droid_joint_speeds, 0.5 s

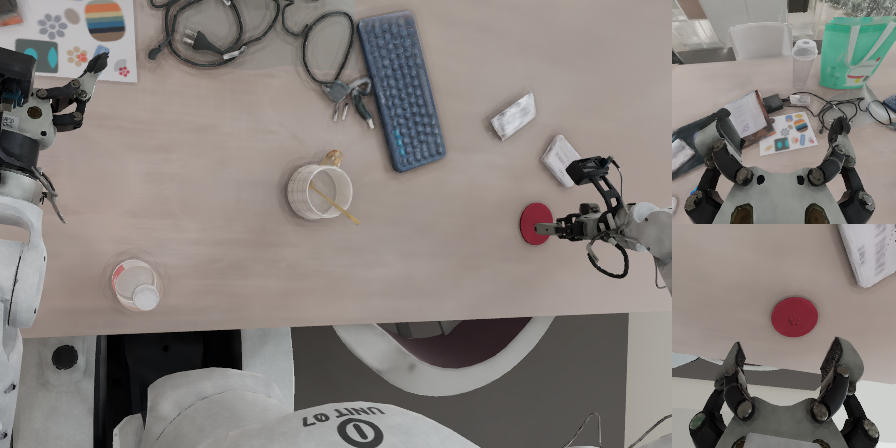R joints -134 17 90 -67 8 -28 41, 278 -641 75, 1 1 -100, 21 -98 -1, 107. L joints 102 -80 -90 -123 78 -3 -26, 461 240 237, 96 -14 -24, -15 -99 1, 120. Camera 307 201 877, -4 -42 -91, 3 -91 42

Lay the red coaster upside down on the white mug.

[-0.38, 0.06, 0.19, 0.18, 0.29, 0.08, -0.02, 0.11, 0.00, 0.00, 0.00, 0.00, 0.00, 0.00, 0.00, 0.00]
